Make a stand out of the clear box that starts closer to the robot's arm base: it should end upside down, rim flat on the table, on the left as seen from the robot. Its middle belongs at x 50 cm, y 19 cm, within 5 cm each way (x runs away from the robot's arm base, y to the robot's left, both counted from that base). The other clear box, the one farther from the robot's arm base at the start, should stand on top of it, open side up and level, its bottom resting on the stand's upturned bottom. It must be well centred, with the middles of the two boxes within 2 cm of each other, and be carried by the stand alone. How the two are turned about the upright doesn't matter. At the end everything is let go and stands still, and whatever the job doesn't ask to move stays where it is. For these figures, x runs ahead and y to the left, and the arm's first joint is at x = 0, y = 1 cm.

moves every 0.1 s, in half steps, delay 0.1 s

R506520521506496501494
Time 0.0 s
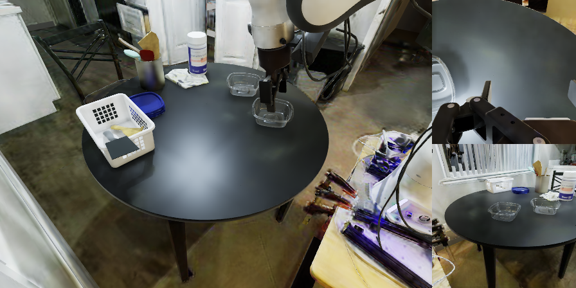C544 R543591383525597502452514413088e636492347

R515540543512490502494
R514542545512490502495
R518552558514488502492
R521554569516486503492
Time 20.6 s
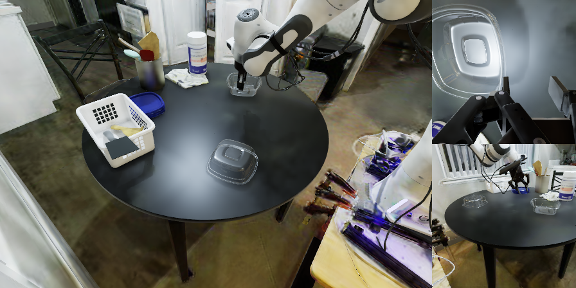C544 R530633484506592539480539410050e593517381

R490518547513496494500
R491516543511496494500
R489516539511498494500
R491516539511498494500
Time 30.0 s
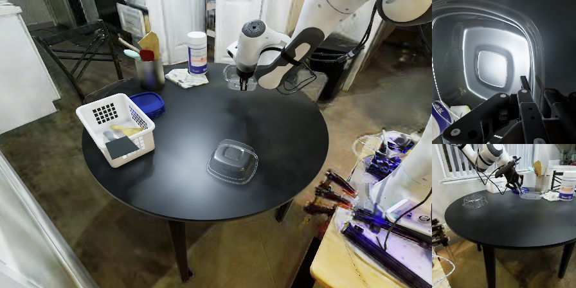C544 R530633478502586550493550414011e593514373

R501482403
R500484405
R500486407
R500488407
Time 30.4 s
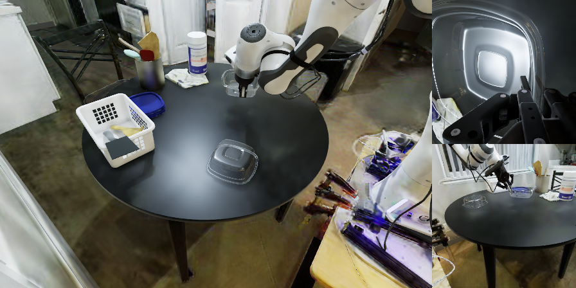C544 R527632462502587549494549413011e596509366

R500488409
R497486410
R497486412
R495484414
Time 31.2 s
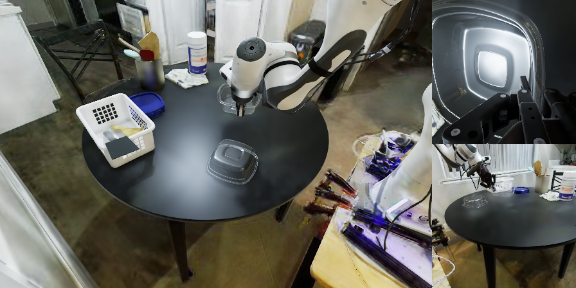C544 R523632432502587549494549413011e602503356

R492484415505500495490
R491484413
R489484413
R486484414
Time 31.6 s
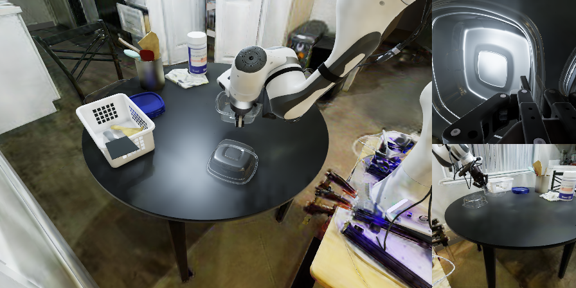C544 R522632419502587548495548413011e604501353

R486484414
R486484416505502497490
R486486416
R486486416
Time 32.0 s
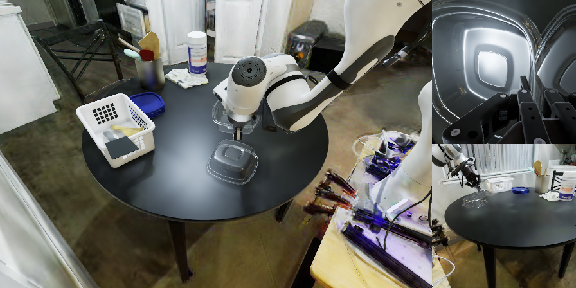C544 R519632402502588548496548413011e606500349

R486492414
R487496412
R486498418505504497490
R488496441505504497490
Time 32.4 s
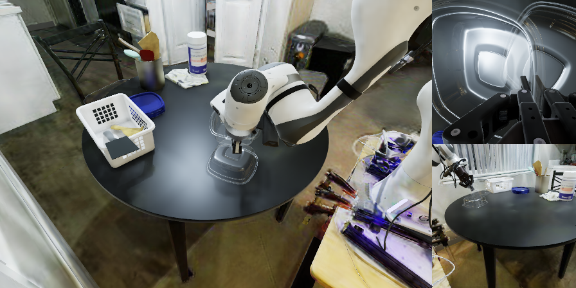C544 R517633390501587549497549413011e607500347

R486500455505504497490
R483502467505504497490
R483506471505504497490
R482508475505504497490
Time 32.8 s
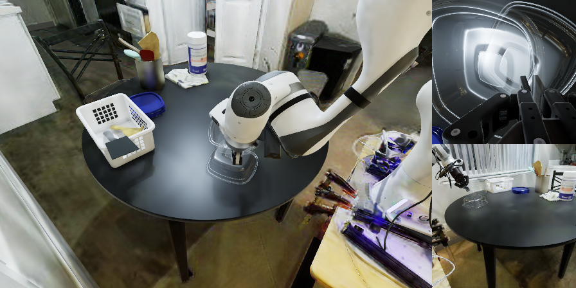C544 R517634379501588548498548412011e607500344

R483510479505506497490
R483510483505506497490
R482508487507506497490
R480508488507504497490
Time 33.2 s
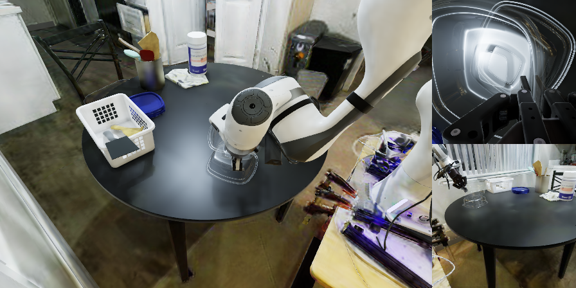C544 R517635375500588548498548412011e606501343

R480508488507504497490
R480508488507504495490
R481504493507506497490
R482502499507506497490
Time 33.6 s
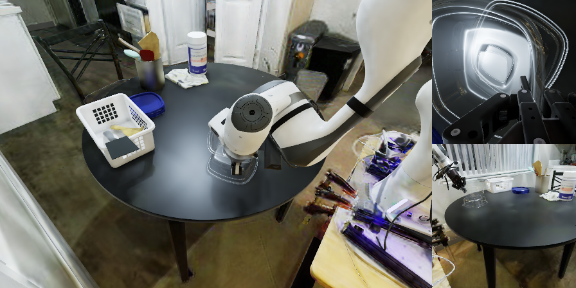C544 R516636373500588548498548412011e605501342

R484500501505506497490
R485500504505506495490
R485500505505506495490
R485500505505504495490
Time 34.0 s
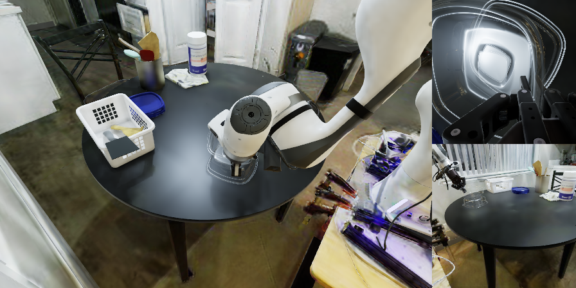C544 R516637372501588548498548412011e605502342

R485500504505502497490
R489502504
R493502505
R497500504
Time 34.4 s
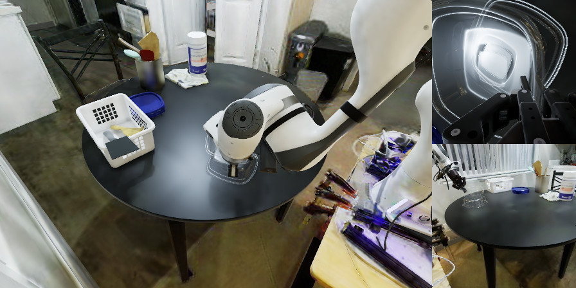C544 R514637372503587550498550413011e603503341

hold
R502496500
R504496499
R504496499
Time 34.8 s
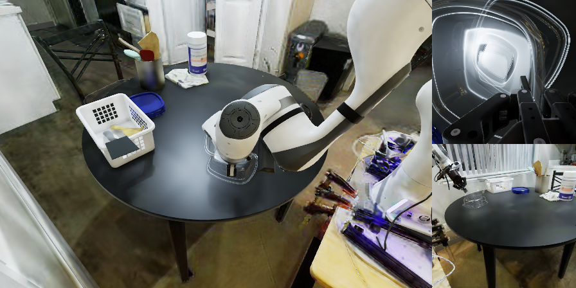C544 R514637373503586550497550414011e602503341

R504496499
R504496499
R504496499
R504496499
R504496499
R504498499
R504498499
R506500501
R504500501
hold
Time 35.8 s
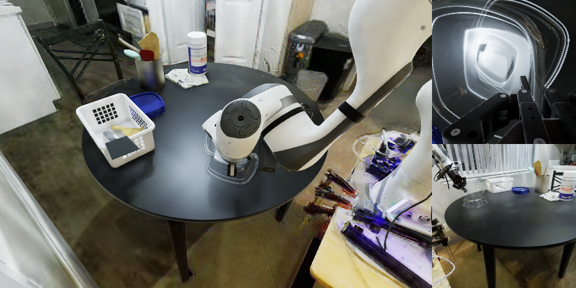C544 R514637373503586550497550414011e602503341

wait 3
R507512505500498500490
R515522509500494500490
R515524509
R507520505
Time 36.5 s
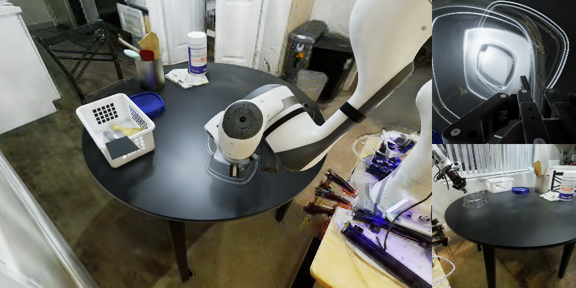C544 R516638373504586550498550414011e603503341

R499514504499496504514
R491508503499496504508
R489506502499498504508
R489506502
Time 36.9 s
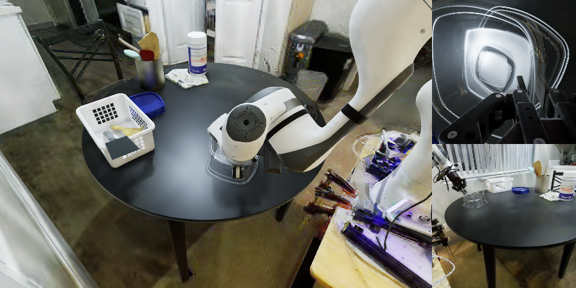C544 R518639373504586550500550414019e603503341

R489506502
R491506503
R493506503
R496504501
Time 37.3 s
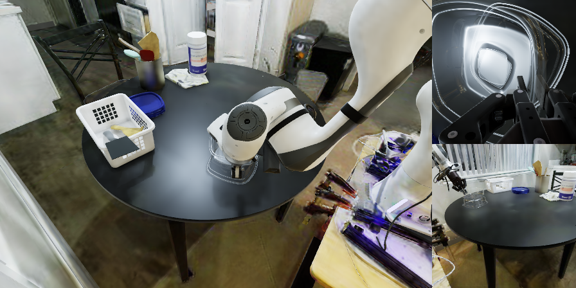C544 R517639373503587550500550413018e603503342

R498504502
hold
R498504502500500502524
R498504502500500502523
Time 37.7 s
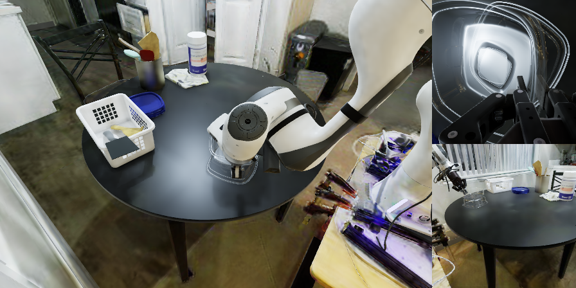C544 R517640374502587550500550413020e603503342

R500502502502500500521
R500502502502502500512
hold
hold
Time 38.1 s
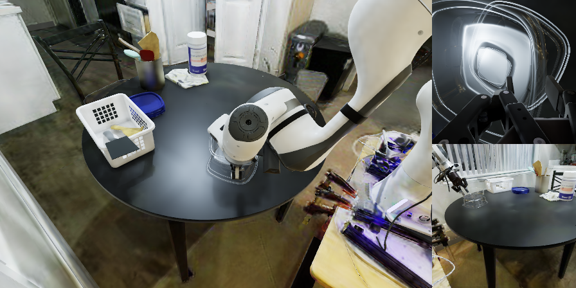C544 R517640374502587550500550413042e602503342

hold
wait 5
R498482489
R499466482
R500438465500500498510
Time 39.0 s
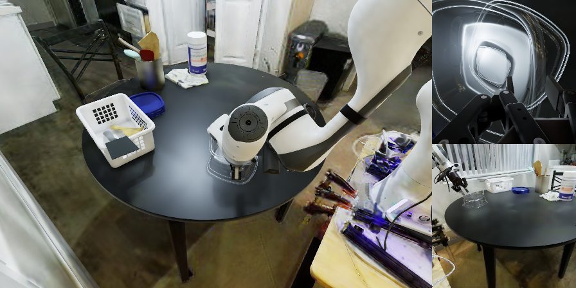C544 R516640373502587550499550413042e602503341

R506414454500500498510
R510390441498502498526
R516380432496502497518
R519408447495502495517
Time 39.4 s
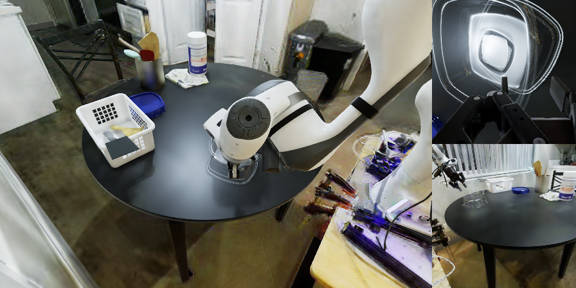C544 R514632369500586552499552414053e606501341

R522442465495502495508
R523474484495500493500
R523492494495500491500
R523498494495500491500
